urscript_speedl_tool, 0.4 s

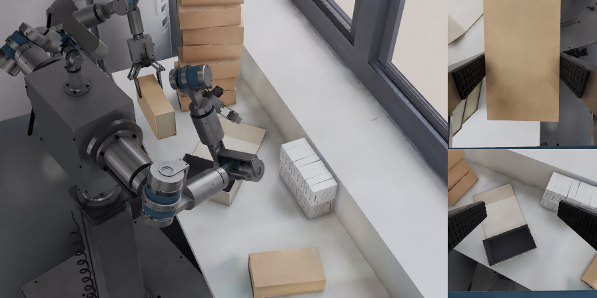R 14 1482 1546, 40 80 45, 75 0 -66, 91. L -269 1667 1850, 15 94 -32, -91 1 -41, 74. Camera 1840, 0 73 69, 100 0 0

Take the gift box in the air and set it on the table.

speedl(in_tool([0.000, 0.000, 0.000, 0.00, 0.00, 0.00]), a=5) # right
rq_move(0) # right
speedl(in_tool([-0.049, 0.010, 0.127, 0.00, -0.01, 0.00]), a=5) # left
rq_move(166) # left
